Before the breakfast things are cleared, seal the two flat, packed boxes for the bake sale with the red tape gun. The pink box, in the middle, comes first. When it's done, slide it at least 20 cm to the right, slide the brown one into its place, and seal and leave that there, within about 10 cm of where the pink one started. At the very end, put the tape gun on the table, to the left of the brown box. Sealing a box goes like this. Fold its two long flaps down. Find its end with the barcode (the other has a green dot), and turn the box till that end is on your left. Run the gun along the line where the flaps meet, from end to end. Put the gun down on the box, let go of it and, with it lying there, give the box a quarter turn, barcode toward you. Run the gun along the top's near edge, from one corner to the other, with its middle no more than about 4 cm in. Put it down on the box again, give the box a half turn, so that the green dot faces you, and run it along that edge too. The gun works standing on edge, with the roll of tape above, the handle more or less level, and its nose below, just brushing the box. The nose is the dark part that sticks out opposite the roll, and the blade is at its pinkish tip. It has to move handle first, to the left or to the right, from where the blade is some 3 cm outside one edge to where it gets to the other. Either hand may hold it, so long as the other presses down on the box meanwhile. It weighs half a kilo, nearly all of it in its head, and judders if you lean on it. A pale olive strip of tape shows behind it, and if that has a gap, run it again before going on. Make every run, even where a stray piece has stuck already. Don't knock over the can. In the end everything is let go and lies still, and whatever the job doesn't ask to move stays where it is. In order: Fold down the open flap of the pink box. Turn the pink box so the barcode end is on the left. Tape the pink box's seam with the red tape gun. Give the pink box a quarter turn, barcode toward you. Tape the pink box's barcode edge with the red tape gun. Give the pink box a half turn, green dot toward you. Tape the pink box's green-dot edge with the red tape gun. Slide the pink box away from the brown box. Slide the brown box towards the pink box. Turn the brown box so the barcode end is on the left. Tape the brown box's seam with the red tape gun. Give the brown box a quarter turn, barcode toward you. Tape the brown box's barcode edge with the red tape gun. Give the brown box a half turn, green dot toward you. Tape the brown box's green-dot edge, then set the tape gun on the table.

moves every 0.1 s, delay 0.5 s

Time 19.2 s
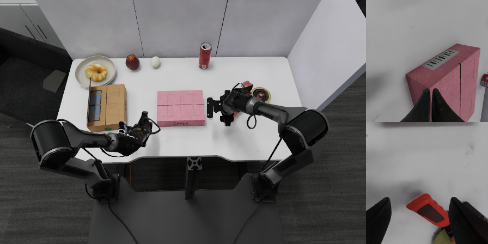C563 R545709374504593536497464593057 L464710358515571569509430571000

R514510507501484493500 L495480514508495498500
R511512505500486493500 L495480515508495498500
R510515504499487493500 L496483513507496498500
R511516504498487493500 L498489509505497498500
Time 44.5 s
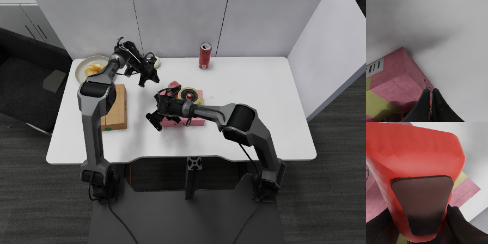C563 R482710375495589546432463564032 L470707412544590504537478590000

R508502500501500495490
R505501500
R502501500
hold
hold
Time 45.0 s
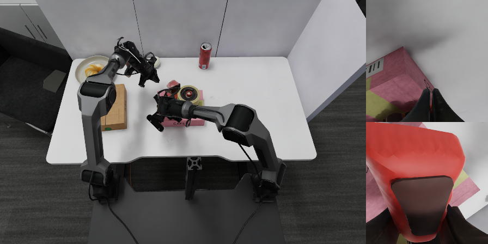C563 R483710376498588548427466559032 L470707412544590504537478590000

hold
R500507499
R500515499502500500490
R500518499
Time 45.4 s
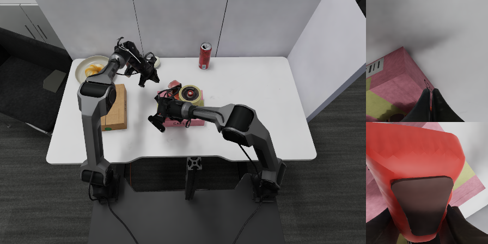C563 R485710376501587549426468559032 L470707412544590504537478590000

R498519499
R495509500
R495503500
R495502500500500502521
R495503500500500502521
R496503500500499502516
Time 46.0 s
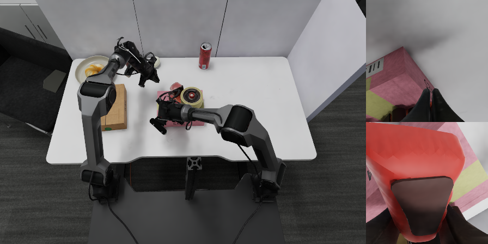C563 R487714376504587550425470559032 L470707412544590504537478590000

R497506497498500502500
R498508496497501502500
R498508496497501502500
R499508496497501502500
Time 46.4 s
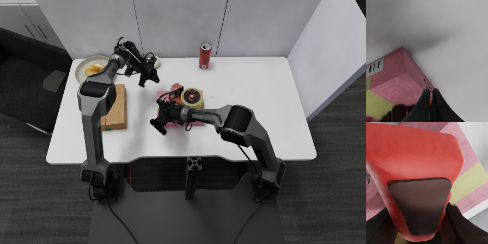C563 R487714376504586551425468558043 L470707412544590504537478590000

R500495490 L503502500
R501482485 L506503500500501499500
R504468482499502500500 L508505500499502499500
R506460480499503500500 L509506501
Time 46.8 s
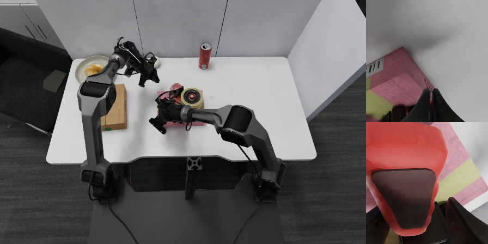C563 R486713377502585553425466557051 L470707412544590504537478590000

R508459481499504501500 L508508500499502500500
R514460484497507504500 L508511499498502500500
R521462487496510507500 L509512499498502499500
R524466488495511508500 L509511499498502499500
